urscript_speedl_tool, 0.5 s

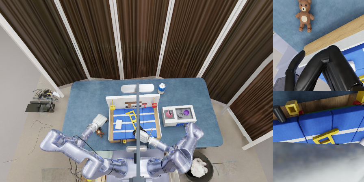R 31 1242 365, -7 85 52, -99 -12 6, 63, tips -22 83 134, -33 135 147, -31 77 88, -46 80 76, -61 81 63. L -268 1253 413, 25 95 -19, 50 4 86, 57, tips 23 85 126, 42 133 141, 32 81 73, 48 82 65, 64 82 55. Camera 1389, 0 86 51, 100 0 0

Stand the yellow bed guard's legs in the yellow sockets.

speedl(in_tool([-0.047, 0.045, 0.050, -0.17, -0.04, -0.32]), a=5) # right
rq_move(85) # right
set_thumb([0.000, 0.000, 0.000]) # right
set_index([0.000, 0.000, 0.000]) # right
set_middle([0.000, 0.000, 0.000]) # right
set_ring([0.000, 0.000, 0.000]) # right
set_little([0.000, 0.000, 0.000]) # right
speedl(in_tool([0.105, -0.037, 0.046, 0.18, -0.30, -0.02]), a=5) # left
rq_move(118) # left
set_thumb([0.000, 0.000, 0.000]) # left
set_index([0.000, 0.000, 0.000]) # left
set_middle([0.000, 0.000, 0.000]) # left
set_ring([0.000, 0.000, 0.000]) # left
set_little([0.000, 0.000, 0.000]) # left
